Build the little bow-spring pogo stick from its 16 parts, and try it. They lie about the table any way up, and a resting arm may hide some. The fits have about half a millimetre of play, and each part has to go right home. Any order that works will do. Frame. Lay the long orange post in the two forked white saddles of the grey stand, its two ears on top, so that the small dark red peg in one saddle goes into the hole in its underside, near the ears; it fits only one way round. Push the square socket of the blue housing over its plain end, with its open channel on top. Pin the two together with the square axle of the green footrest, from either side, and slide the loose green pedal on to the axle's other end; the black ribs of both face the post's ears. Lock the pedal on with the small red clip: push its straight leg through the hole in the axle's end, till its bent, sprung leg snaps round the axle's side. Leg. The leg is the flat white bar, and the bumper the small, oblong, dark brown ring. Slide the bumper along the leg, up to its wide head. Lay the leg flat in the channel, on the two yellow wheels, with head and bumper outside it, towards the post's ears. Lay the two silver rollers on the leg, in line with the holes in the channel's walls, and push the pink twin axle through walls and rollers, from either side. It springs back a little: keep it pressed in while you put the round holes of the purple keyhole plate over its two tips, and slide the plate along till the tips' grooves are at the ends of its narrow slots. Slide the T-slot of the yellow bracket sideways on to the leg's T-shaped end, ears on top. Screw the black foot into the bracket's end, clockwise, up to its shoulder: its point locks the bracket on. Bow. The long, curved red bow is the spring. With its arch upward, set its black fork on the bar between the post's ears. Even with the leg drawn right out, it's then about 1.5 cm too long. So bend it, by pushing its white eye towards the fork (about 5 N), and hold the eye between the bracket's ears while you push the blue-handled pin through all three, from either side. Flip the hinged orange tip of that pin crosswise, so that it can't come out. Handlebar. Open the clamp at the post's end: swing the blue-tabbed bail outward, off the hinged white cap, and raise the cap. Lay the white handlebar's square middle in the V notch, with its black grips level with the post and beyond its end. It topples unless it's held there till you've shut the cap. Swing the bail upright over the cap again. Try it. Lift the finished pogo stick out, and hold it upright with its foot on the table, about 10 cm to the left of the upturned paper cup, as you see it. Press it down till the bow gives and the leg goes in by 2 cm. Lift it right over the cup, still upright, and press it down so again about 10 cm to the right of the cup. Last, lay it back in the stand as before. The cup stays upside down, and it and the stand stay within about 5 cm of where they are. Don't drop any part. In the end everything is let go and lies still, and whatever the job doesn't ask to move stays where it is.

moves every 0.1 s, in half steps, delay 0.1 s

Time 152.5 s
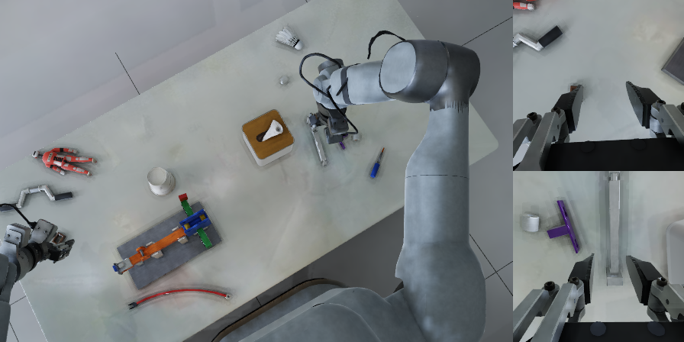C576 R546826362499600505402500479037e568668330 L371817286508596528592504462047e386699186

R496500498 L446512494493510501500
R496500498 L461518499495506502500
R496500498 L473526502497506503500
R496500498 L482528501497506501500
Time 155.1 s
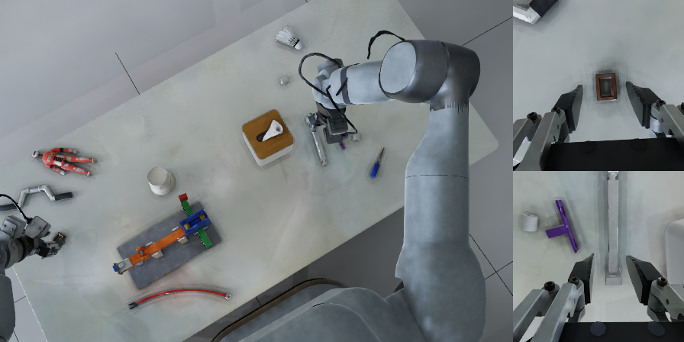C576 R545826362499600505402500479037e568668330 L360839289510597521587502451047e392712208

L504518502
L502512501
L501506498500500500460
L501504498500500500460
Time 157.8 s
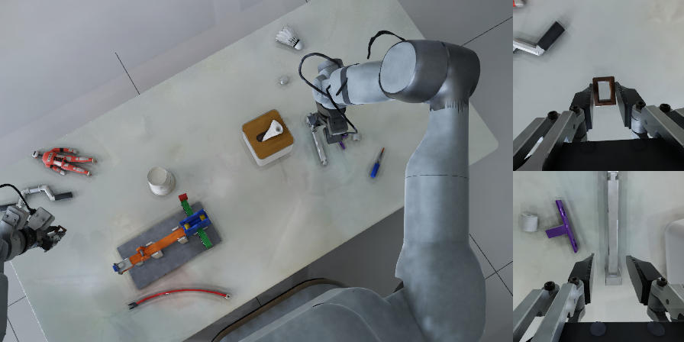C576 R545826362499600505402500479037e568668330 L372822294511597521585502447023e387703202

L565470530500512500490
L543480521501508498490
L542484523500508500490
L554484526500510500490
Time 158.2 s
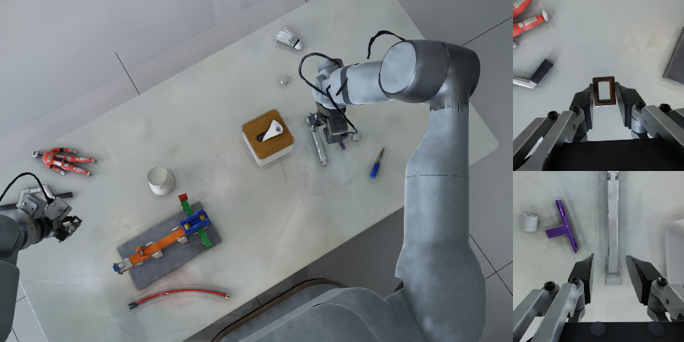C576 R545826362499600505402500479037e568668330 L381818298511597519582502443023e387701202

L573478538503512499490
L546486524502508501490
L544490523500508500490
L554490527500508500490
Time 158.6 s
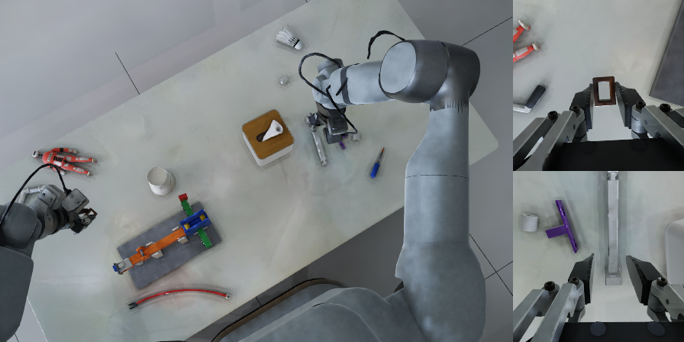C576 R545826362499600505402500479037e568668330 L391816303512597519578502438023e387701205

L572486535501512498490
L547490522500508500490
L544492523502508501490
L554494527502510501490
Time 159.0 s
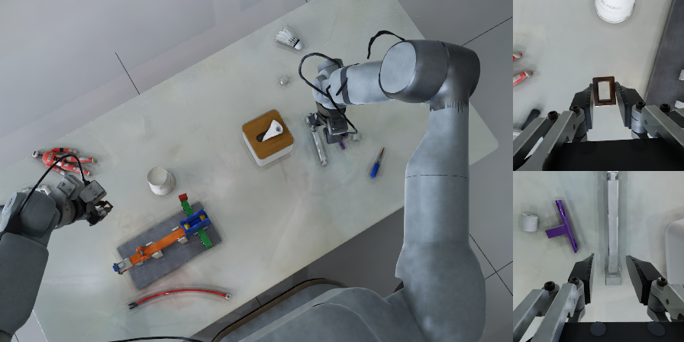C576 R545826362499600505402500479037e568668330 L402815308514597518575502433023e388702209

L573492534501512498490
L545494522500508500490
L543496521500508500490
L554498527500510500490
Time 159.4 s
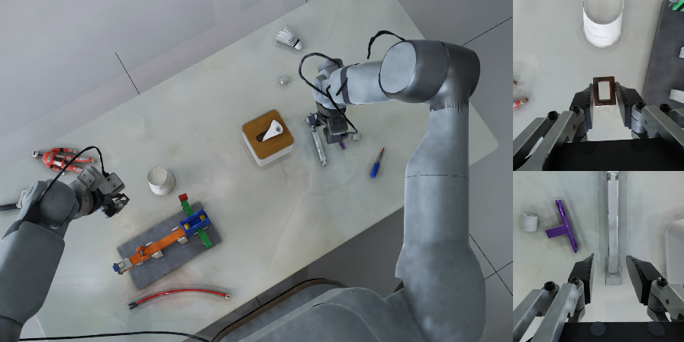C576 R545826362499600505402500479037e568668330 L413814312515597517570502429023e390703215

L572498535500512500490
L543498521500506500490
L541500520502508501490
L552502527502510501490e512494542
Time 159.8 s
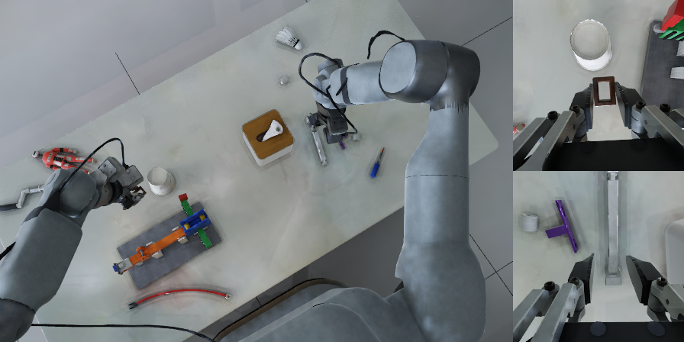C576 R545826362499600505402500479037e568668330 L423814317516597517566502425023e392704221

L573502534500512500490e518494554
L539500521499508502490
L535504520500506500490
L548510525500508500490
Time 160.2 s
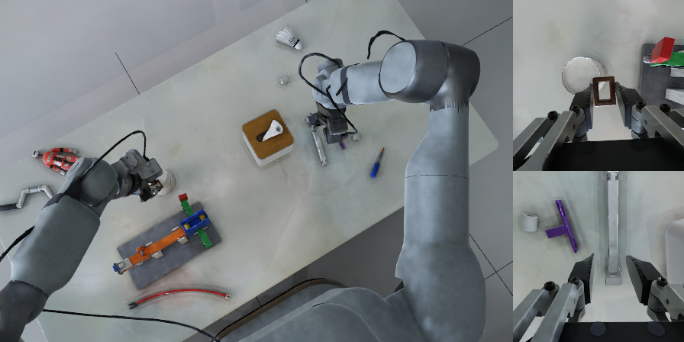C576 R545826362499600505402500479037e568668330 L434815322517597516561502421023e395705229

L569510532500510500490
L542508518500506500490e518492538
L536512518500506500490e518492538
L542518525498510504490
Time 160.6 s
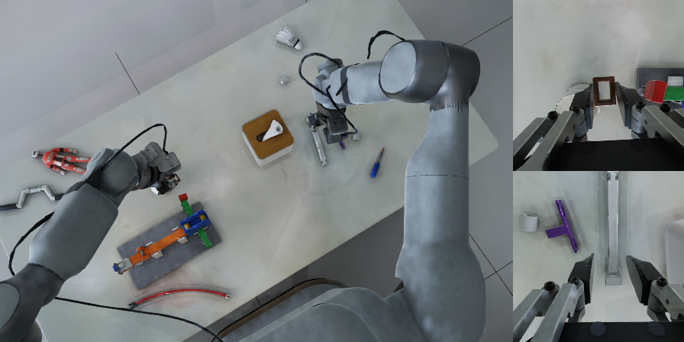C576 R545826362499600505402500479037e568668330 L447818327518597514556502417023e400706238

L565518532500512500490
L540512519500506500490
L530524515499504502490
L541534522499506502490e536508542
